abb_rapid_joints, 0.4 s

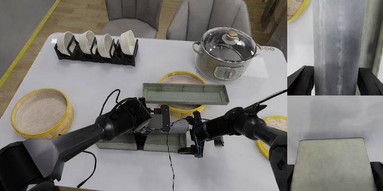R joints 3 111 -60 55 46 59, 334 -117 41, 6 63 -77, -100 1 -7, 80. L joints -46 113 -86 16 52 32, 341 17 103, 35 -7 -93, -94 -4 -35, 46. Camera 13 -6 734, 59 4 -81, 7 -100 0
T_ROB_R: MoveAbsJ [3.2,110.9,-59.7,54.8,45.7,59.1], vmax, fine, tool0;
T_ROB_R: g_MoveTo 80.1;
T_ROB_L: MoveAbsJ [-46.5,113.3,-86.2,16.2,52.5,32.3], vmax, fine, tool0;
T_ROB_L: g_MoveTo 46.5;

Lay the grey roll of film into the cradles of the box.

T_ROB_R: MoveAbsJ [3.3,110.9,-59.2,54.3,46.4,58.2], vmax, fine, tool0;
T_ROB_R: g_MoveTo 39.2;
T_ROB_L: MoveAbsJ [-46.7,114.5,-85.9,17.5,51.2,31.2], vmax, fine, tool0;
T_ROB_L: g_MoveTo 1.8;
